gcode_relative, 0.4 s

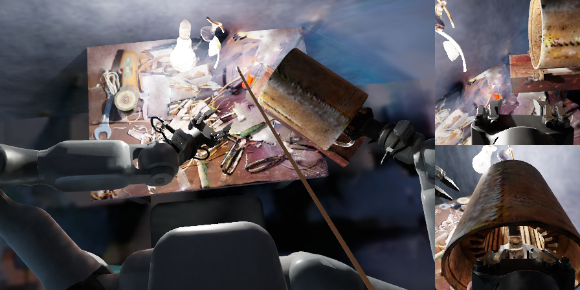R 408 -383 383, 62 56 -55, 73 -67 13, 25. L 429 -91 345, 56 -60 -58, -73 -69 0, 59. Camera 105 -43 1339, 24 -2 -97, -10 -100 0

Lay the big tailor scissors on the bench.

T1 G91 G1 X-37.7 Y-34.2 Z4.6 A2.1 B1.5 C-0.2 S0.0
T2 G91 G1 X0.0 Y0.0 Z0.0 A0.0 B0.0 C0.0 S60.2
